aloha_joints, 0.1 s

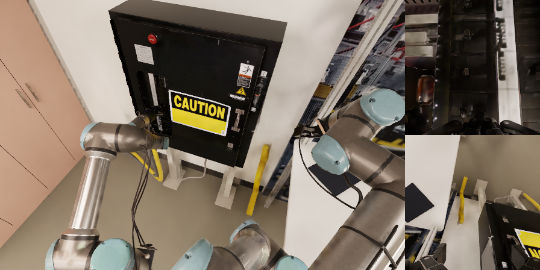R joints 46 -125 110 -96 -70 -39, 383 -332 324, 48 0 -88, 0 100 0, 87. L joints 92 -20 73 -222 -111 4, 898 346 -51, 93 -32 -18, 32 95 0, 0. Camera -122 9 868, 66 4 -75, 9 -100 3
[1.602, -0.348, 1.270, -3.877, -1.932, 0.072, 0.00, 0.812, -2.187, 1.916, -1.677, -1.230, -0.686, 1.00]

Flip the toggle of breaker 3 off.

[1.572, -0.355, 1.299, -3.902, -1.901, 0.066, 0.00, 0.881, -2.157, 1.901, -1.730, -1.251, -0.609, 1.00]
